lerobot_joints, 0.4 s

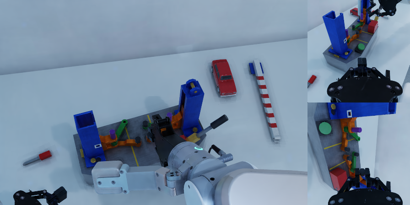R joints 64 21 -75 -108 -37 68 58, 486 46 168, 70 24 -67, 67 7 74, 11. L joints -98 90 130 -112 -68 -18 -24, 395 224 157, 59 -76 -27, -79 -62 1, 0. Camera 193 86 731, 54 -7 -84, -13 -99 0
{"right_j1.pos": 63.9, "right_j2.pos": 20.7, "right_j3.pos": -74.9, "right_j4.pos": -107.9, "right_j5.pos": -36.9, "right_j6.pos": 68.1, "right_j7.pos": 58.3, "right_grip.pos": 16, "left_j1.pos": -97.6, "left_j2.pos": 89.6, "left_j3.pos": 130.4, "left_j4.pos": -112.4, "left_j5.pos": -67.7, "left_j6.pos": -18.0, "left_j7.pos": -24.5, "left_grip.pos": 0}

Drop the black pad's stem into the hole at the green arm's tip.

{"right_j1.pos": 41.7, "right_j2.pos": 9.3, "right_j3.pos": -55.6, "right_j4.pos": -103.6, "right_j5.pos": -48.6, "right_j6.pos": 68.0, "right_j7.pos": 53.2, "right_grip.pos": 0, "left_j1.pos": -97.6, "left_j2.pos": 89.6, "left_j3.pos": 130.4, "left_j4.pos": -112.4, "left_j5.pos": -67.7, "left_j6.pos": -18.0, "left_j7.pos": -24.5, "left_grip.pos": 0}
